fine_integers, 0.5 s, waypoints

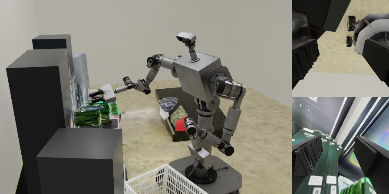R 730 -436 184, 97 -12 -20, -2 -90 44, 52. L 371 448 -1, -40 1 -92, -3 -100 1, 72. Base. Camera 1232 1418 883, -43 -84 -34, -89 45 0
72973,-43556,18406,21560,3789,17031,5169,37093,44786,-54,30754,-510,-6340,7191,0,0,0

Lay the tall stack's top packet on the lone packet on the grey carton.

68558,-37799,19312,19028,4718,11279,3424,37079,44807,-53,30765,-524,-6328,7192,0,0,1
